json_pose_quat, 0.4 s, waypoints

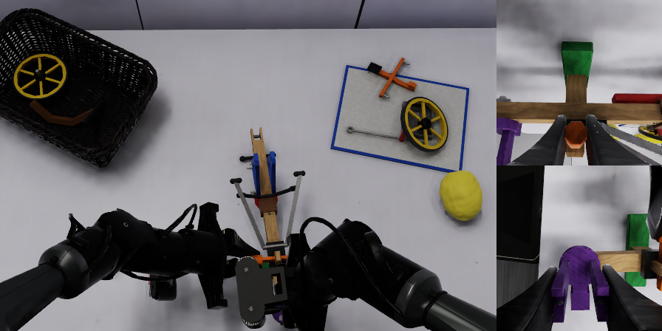R 187 -36 112, -3 24 -97, 99 13 0, 29. L 254 15 76, 7 -71 -71, 99 11 -1, 13. Camera 28 14 931, 40 0 -92, 1 -100 0
{"right": {"position": [0.187, -0.036, 0.112], "rotation": [0.091, -0.656, -0.745, -0.083], "gripper": 0.029}, "left": {"position": [0.254, 0.015, 0.076], "rotation": [0.282, 0.613, 0.691, -0.260], "gripper": 0.013}}

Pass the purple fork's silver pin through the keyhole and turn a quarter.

{"right": {"position": [0.187, -0.035, 0.113], "rotation": [0.084, -0.738, -0.663, -0.093], "gripper": 0.000}, "left": {"rotation": [0.282, 0.613, 0.691, -0.259], "gripper": 0.000}}
